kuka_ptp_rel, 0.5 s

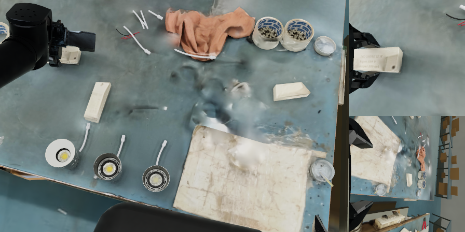R joints 53 -8 -42 -161 -21 52 34, 257 -328 189, 79 23 -57, 28 -96 0, 107. L joints -70 39 -102 -45 6 20 -48, 582 475 20, 22 22 -95, -95 -16 -26, 56. Camera 129 14 847, 37 6 -93, 22 -98 2

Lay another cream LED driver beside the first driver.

L: PTP_REL {A1 -4.75, A2 5.00, A3 -0.63, A4 -9.93, A5 -1.12, A6 4.64, A7 -3.27}
L: GRIP(14.2)
